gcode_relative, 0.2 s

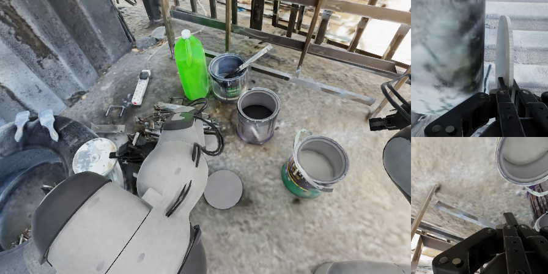R 362 -347 385, 45 3 -89, -13 99 -3, 0. L 321 410 261, -11 99 -2, -2 2 100, 8. Camera 5 -1 935, 50 14 -86, 8 -99 -12

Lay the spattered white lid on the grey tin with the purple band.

T1 G91 G1 X18.8 Y10.2 Z-9.7 A-1.5 B1.9 C6.9 S0.0
T2 G91 G1 X19.4 Y-43.4 Z-2.6 A-0.4 B0.3 C-8.6 S0.0
